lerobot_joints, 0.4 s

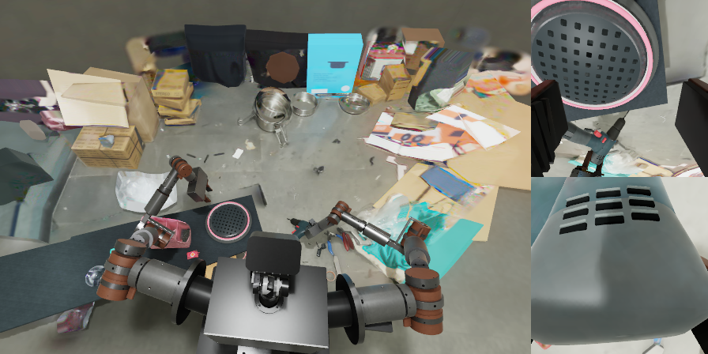R joints -53 62 31 -84 41 68 18, 446 -211 161, 22 17 -96, 64 -77 1, 61. L joints -115 -72 104 -103 -44 107 -135, 503 341 338, 3 -34 -94, 100 9 0, 56. Camera -193 10 1540, 57 4 -82, 9 -100 2
{"right_j1.pos": -52.5, "right_j2.pos": 61.7, "right_j3.pos": 30.9, "right_j4.pos": -84.3, "right_j5.pos": 41.5, "right_j6.pos": 68.5, "right_j7.pos": 18.2, "right_grip.pos": 85, "left_j1.pos": -114.7, "left_j2.pos": -71.7, "left_j3.pos": 104.4, "left_j4.pos": -102.9, "left_j5.pos": -44.3, "left_j6.pos": 107.0, "left_j7.pos": -135.3, "left_grip.pos": 77}

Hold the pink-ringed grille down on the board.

{"right_j1.pos": -57.4, "right_j2.pos": 58.7, "right_j3.pos": 30.6, "right_j4.pos": -87.1, "right_j5.pos": 37.6, "right_j6.pos": 60.9, "right_j7.pos": 20.6, "right_grip.pos": 30, "left_j1.pos": -114.7, "left_j2.pos": -71.7, "left_j3.pos": 104.4, "left_j4.pos": -102.9, "left_j5.pos": -44.3, "left_j6.pos": 107.0, "left_j7.pos": -135.3, "left_grip.pos": 77}
